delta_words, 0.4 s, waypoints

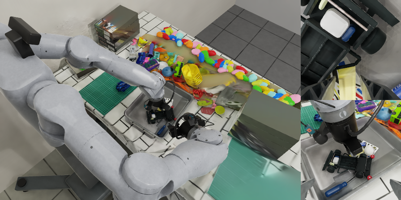R 117 862 488, -29 60 74, 93 1 37, 78. L 54 1029 663, 18 97 15, -73 3 69, 26. Camera 1050, 0 82 57, 100 0 0

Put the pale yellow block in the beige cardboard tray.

R right 0 L up 11 near 1 tipaway 0 close 26
